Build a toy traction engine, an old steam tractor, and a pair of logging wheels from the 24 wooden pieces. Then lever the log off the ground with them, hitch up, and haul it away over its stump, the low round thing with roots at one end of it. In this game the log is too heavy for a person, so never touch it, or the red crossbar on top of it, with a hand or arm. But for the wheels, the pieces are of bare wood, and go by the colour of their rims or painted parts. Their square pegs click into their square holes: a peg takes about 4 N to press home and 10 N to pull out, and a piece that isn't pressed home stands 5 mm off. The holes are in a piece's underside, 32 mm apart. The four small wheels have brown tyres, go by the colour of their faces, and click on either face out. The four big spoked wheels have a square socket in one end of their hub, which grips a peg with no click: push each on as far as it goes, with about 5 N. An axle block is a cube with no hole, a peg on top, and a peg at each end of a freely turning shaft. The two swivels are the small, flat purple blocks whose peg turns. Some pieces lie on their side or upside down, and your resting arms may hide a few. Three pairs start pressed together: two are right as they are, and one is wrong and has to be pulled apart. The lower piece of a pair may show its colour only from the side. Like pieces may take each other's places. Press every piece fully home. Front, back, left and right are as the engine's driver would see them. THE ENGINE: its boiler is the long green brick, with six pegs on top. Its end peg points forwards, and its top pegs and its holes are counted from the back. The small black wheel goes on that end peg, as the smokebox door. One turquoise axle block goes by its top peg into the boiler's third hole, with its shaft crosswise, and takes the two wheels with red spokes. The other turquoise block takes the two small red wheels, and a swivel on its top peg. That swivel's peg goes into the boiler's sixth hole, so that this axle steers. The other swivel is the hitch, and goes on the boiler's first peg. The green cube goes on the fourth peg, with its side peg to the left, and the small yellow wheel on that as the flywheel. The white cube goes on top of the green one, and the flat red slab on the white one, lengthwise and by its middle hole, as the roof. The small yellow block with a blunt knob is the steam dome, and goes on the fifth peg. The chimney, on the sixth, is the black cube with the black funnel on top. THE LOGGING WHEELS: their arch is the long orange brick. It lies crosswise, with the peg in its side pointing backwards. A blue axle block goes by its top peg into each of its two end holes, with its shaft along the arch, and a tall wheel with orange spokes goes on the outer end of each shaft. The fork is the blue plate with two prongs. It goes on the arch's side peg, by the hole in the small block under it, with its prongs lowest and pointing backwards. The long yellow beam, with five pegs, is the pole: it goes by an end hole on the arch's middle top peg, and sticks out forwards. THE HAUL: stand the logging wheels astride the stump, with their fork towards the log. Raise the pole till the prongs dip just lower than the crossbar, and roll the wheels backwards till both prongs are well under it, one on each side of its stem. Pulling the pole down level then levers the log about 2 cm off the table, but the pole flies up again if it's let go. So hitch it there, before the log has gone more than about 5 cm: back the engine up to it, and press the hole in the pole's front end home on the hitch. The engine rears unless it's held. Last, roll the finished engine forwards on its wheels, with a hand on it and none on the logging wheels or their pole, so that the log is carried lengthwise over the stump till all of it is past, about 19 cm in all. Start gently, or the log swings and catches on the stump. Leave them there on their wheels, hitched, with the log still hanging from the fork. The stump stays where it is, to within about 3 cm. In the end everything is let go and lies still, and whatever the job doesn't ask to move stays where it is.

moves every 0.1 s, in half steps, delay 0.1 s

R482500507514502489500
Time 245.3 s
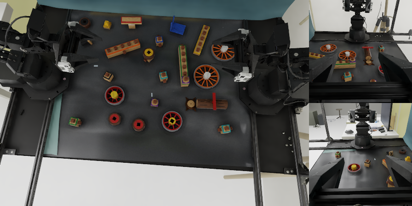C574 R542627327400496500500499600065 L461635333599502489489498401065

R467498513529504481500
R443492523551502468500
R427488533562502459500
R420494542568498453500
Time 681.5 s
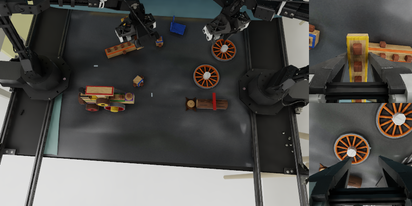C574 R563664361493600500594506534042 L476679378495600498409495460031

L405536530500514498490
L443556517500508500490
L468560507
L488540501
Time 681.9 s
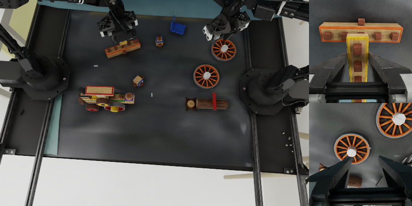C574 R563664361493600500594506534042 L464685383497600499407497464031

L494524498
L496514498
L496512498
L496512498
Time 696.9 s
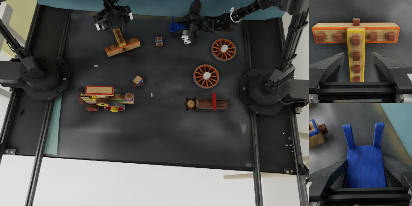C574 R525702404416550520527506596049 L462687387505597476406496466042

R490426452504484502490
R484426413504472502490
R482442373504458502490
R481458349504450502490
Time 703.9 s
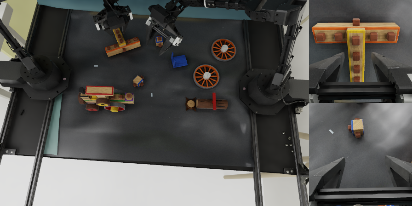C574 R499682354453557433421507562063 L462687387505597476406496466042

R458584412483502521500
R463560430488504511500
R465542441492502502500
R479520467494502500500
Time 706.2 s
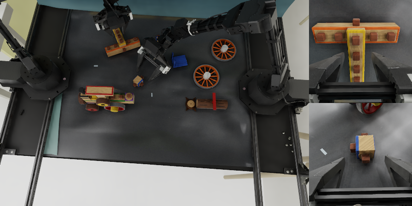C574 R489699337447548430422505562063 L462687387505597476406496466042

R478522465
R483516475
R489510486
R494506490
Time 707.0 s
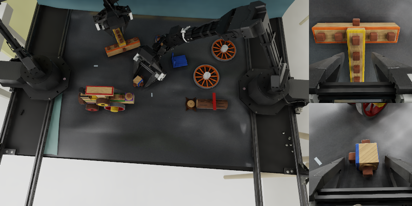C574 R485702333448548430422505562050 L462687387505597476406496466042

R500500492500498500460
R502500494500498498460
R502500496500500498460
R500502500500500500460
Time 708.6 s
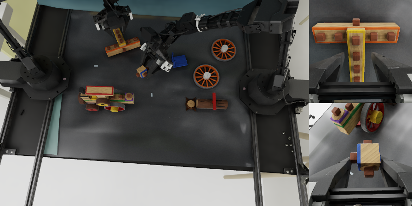C574 R494678335442543431447545572042 L462687387506597476406497466047

R569420527450546460490 L562422449505500472507
R571426521450544462490 L581406428502500464500
R569434517452542464490 L594404412502502456500
R567440513454540466490 L600404409502500452500
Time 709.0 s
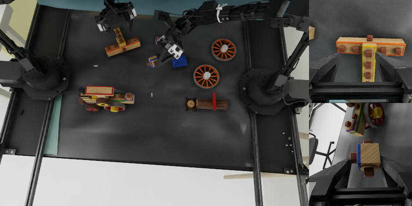C574 R505665338434538435483577562042 L474673377524594478408516465054

R554454510463530474490 L600410404500498448500
R544466506471522481490 L597416396496498448500
R526482505486514491490 L591420390492496448500
R514492505496506498490 L587420388488494446500
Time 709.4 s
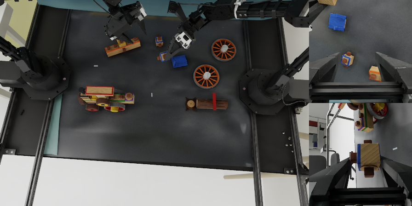C574 R512658339430535438503588547042 L492658361553582478417543464054

R506498506 L579418386484492445500
R504500508 L573414385480492445500
R504500508 L557412381476480445500
R504500508 L543410380472466447500
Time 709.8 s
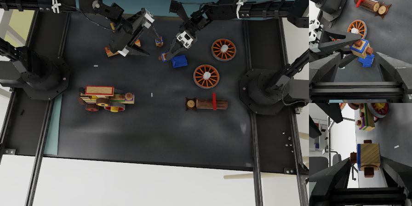C574 R512658339429535439503588547042 L506643341578557475439564453054

R504498506 L515420389462454452500
R502498504 L494434400454446454500
L474492453455436468500
L462540494463432478500
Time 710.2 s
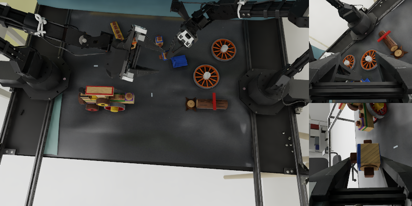C574 R512658340429535439503588547042 L507633323595529492476559423054

L458590544476430493500
L457620568484432505500
L477616579494442504500
L495602576498452500500
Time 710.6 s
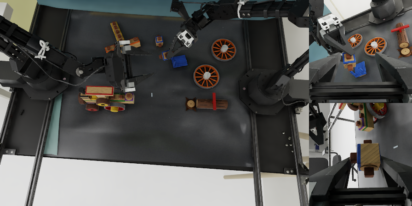C574 R512658340429535439503588547042 L499649332592528528512548413054

L521568559502474500500
L536544546506488502500
L531518527
L520504509
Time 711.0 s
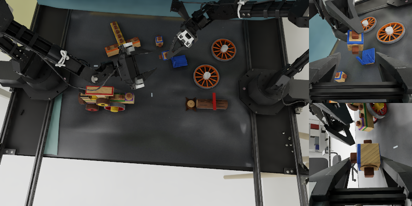C574 R512658340429535439503588547042 L502659341587529539522548415054

L510498498
L508498496
L506498498
L506498498
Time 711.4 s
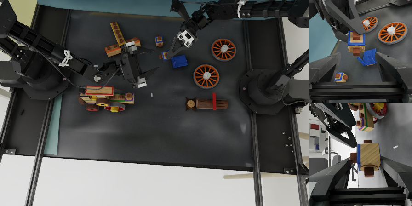C574 R512658340429535439503588547042 L503659341587529539522549415054

L506500498
hold
hold
hold
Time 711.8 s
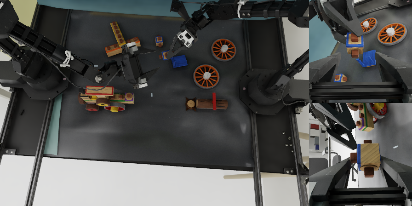C574 R512658340429535439503588547042 L503659341588528539522549416054

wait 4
L513506511
L527510525500500498500
L535514530
L537512528
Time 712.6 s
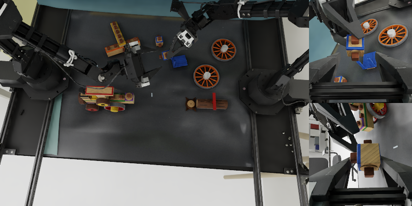C574 R512658340429535439503588547042 L507660344588527539523549416054

L531510517
L525506513
L514504509
L506502506
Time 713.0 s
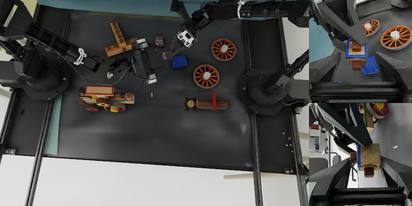C574 R512658340429535439503588547042 L512662346588527539522549416054

hold
hold
L500500500500502500460
L500498502500500500460
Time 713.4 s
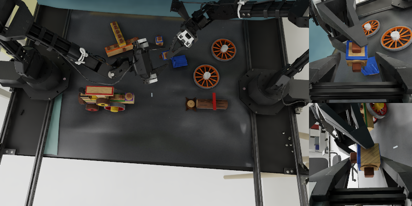C574 R512658340429535439503588547042 L512662346588527539522549415041

L500500504500500500460
L498502500500500500471
L500500498500500500471
L500500500500500500471
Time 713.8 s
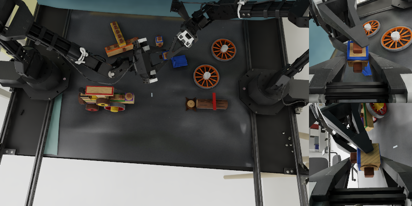C574 R513658340429535439503588547042 L512662347588527539522549416031

hold
hold
L498500498
L498498498
R500500500498500500514
R500498500498500500514
R500498500500500500512
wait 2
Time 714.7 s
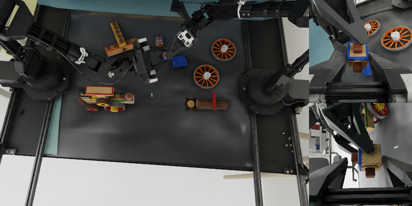C574 R512658340429534439503588547054 L512662347588527539522549416031

hold
hold
hold
hold
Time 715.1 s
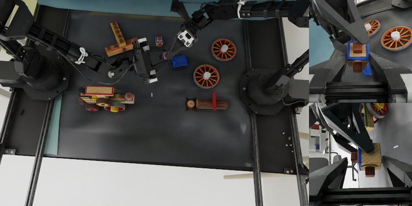C574 R513658340429535439503588547054 L512662347588527539522549416031

R519490515
R537478532
R550470544 L474506505488498501490
R550470542 L449512514476494501490
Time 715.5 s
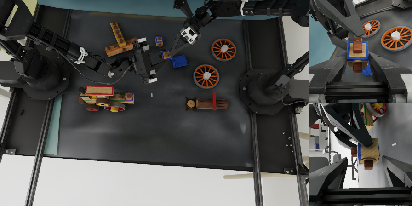C574 R517655344429535439504588547054 L511662347588528538522547415031

R531482523 L417532522462490500490
R514492507 L395548533454486500490
R502496498 L387570533454484502490
R500498496 L389584531456482504490
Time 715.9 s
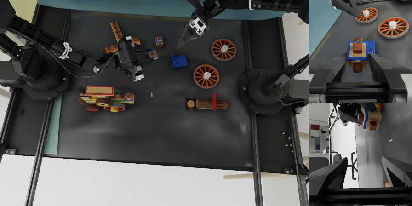C574 R522653348429535440504588547054 L494669349586537536529522407031

R498496498 L397600525462482506490
R498496498 L403608522468484507490
L425606519478488507490
L445604516486492507490
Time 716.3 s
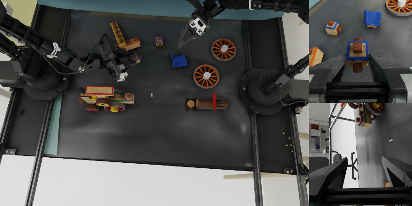C574 R522653348429535439504588547054 L478685351581547534539500408031

L468588509494496506490
L482576505
L490550504
L492528504
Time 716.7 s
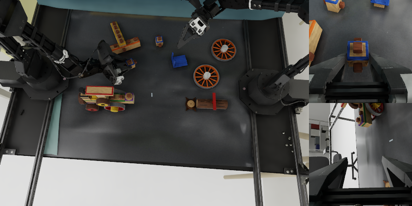C574 R522653348429535439504588547054 L475696351580549534540498409031

L492516504
L490516504
L490514504
L490514504
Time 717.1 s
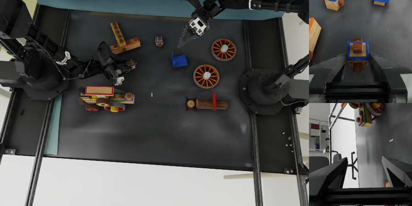C574 R521653348429535439503588547054 L474697351580549534540498408031

L494510504
L496506502
L496504502
hold
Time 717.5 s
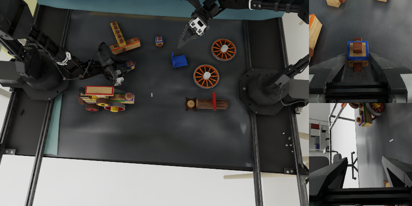C574 R521653347429535439503588547054 L473698352580550535540499408031

hold
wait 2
L502512498
L502524494500502500490
L504524494
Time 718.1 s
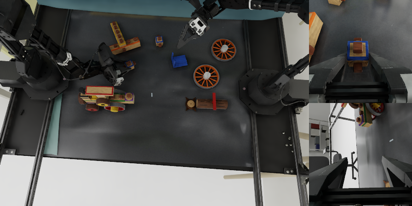C574 R521653347429535439503588547054 L473700352579550535541499409031

L508518492
L506508494
L502502498
L502500498500502500514
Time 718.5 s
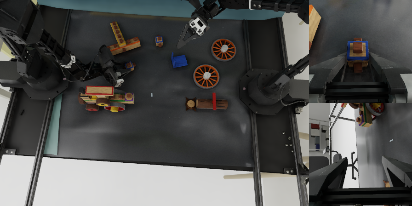C574 R521653347429535439503588547054 L473703352579550535540500408031

L502500500500500500513
L500500500498500500511
hold
hold
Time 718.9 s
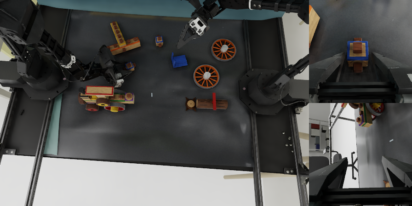C574 R521653347429535439503588547054 L473703351580550534540499408042

hold
hold
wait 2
L483484489
L465470478
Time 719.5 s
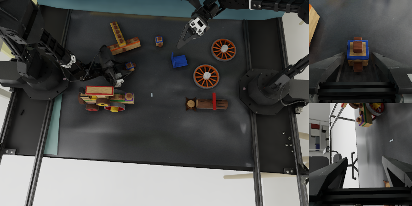C574 R521653347429535439503588547054 L472702352579550535541499409042

L449458478504496504500
L439456485506492510500
L448458506497484520500
L459460520487480529500
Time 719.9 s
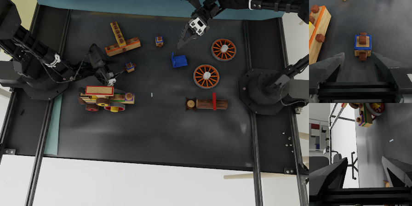C574 R521653347429535439503588547054 L462694351574554540545505411042

L502440504473494517500
L541416486460508502500
L577390477459526482500
L593374476463536468500
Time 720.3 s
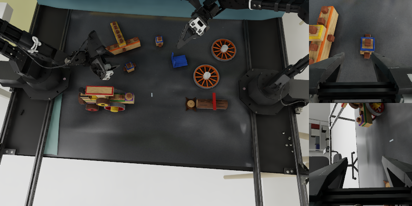C574 R521653347429535439503588547054 L464682350571565527541492409042

L596376496473548467500
L595382514481558469500
L552438534482552493500
L523472527486532503500
